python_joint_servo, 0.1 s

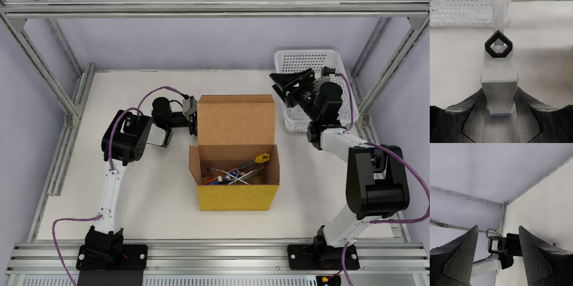R joints 3 95 51 43 -23 69, 473 -180 255, 89 45 -2, 13 -31 -94, 56. L joints -16 144 78 69 71 -2, 456 11 53, 6 -100 1, -100 -6 -1, 34. Camera -167 1 954, 51 1 -86, 0 -100 -1
right.servo_j([0.058, 1.665, 0.898, 0.744, -0.405, 1.211])
right.gripper.move(0.056)
left.servo_j([-0.285, 2.517, 1.364, 1.207, 1.237, -0.035])
left.gripper.move(0.034)

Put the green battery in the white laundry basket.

left.servo_j([-0.277, 2.592, 1.377, 1.350, 1.242, -0.130])
left.gripper.move(0.000)
